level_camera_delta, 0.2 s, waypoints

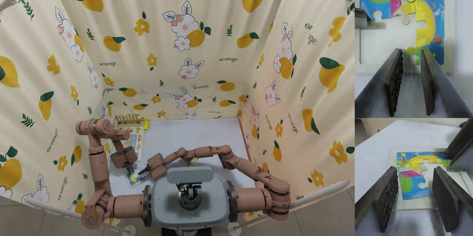R -276 1264 403, -84 41 -35, -38 0 92, 34. L -347 1269 438, 18 92 -36, -90 0 -43, 17. Camera 1288, -2 82 57, 100 3 0

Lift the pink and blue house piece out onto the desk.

R498501500500498500499 L500502499500500500499
